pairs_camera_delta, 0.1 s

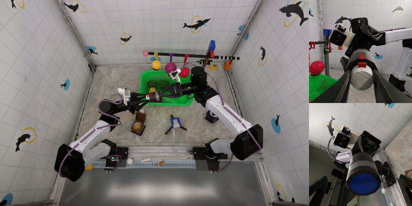R 37 -45 706, -98 20 3, 3 0 100, 95. L -39 -23 708, 95 -28 -15, 16 83 -54, 29. Camera 945, -4 -50 -87

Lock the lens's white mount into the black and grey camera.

R: position x=-1 y=+2 z=-6 rotation rx=+1.0 ry=-0.6 rz=-0.3 | L: position x=-4 y=-1 z=-9 rotation rx=+2.4 ry=+0.7 rz=-1.1 grip=-11
